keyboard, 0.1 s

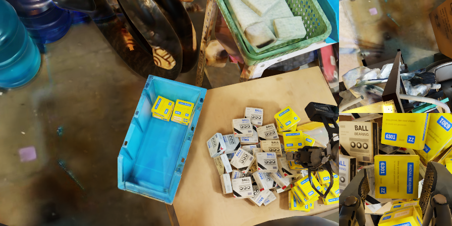R 314 938 241, -30 91 27, 95 31 0, 58. L -375 542 183, -1 83 56, 100 3 -3, 121. Camera 1016, 0 94 35, 100 0 0

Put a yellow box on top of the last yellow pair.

R> f1 q1 x40
